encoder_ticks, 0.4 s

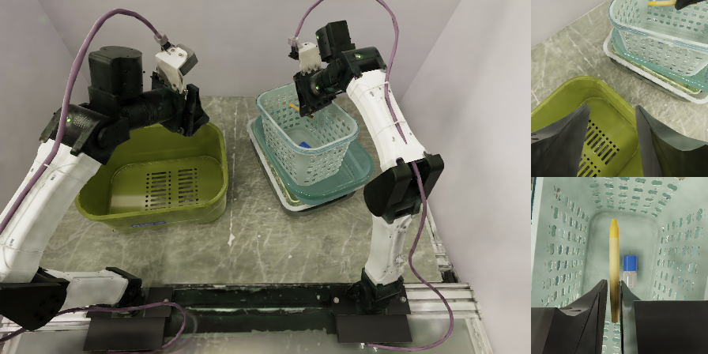R joints 18 117 129 -68 -11 -14, 443 -135 261, 47 36 -80, 58 -82 -3, 9. L joints -23 75 89 -40 14 7, 330 122 368, 70 -57 -42, -63 -78 1, 45. Camera -124 -3 853, 51 -4 -86, -1 -100 4
2248,3377,3517,1275,1917,1894,9,1781,2905,3064,1588,2203,2127,45

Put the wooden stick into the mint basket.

2256,3334,3336,1406,1930,1903,0,1781,2905,3064,1588,2203,2127,44
